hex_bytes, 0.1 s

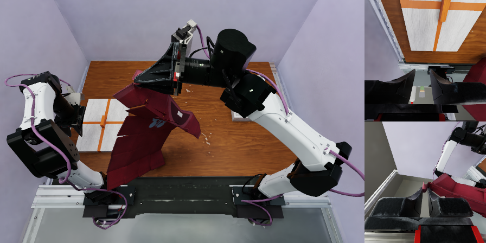R -84 315 284, -99 -8 7, -7 99 15, 12. L -420 697 338, 1 100 -2, 100 -1 2, 41. Camera 844, 1 87 49, 100 -2 0

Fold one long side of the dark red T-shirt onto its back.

7FE7FB7FB80480C7F3FFF80080080080080080088C
